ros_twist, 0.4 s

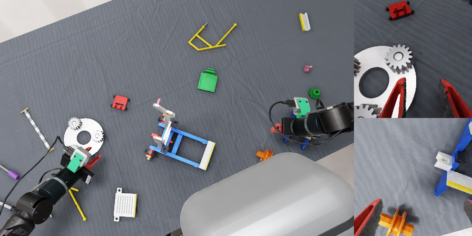R 203 -316 89, 13 3 -99, -48 -87 -9, 85. L 413 274 65, 41 -64 -65, -87 -48 -8, 30. Camera 217 68 923, 21 -10 -97, -44 -90 0

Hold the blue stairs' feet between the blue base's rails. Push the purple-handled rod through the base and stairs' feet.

right_twist: {linear: {x: -0.005, y: -0.009, z: 0.001}, angular: {x: 0.01, y: 0.03, z: -0.06}}
right_gripper: {position: 0.087}
left_twist: {linear: {x: 0.002, y: 0.008, z: 0.001}, angular: {x: -0.01, y: 0.00, z: 0.06}}
left_gripper: {position: 0.030}
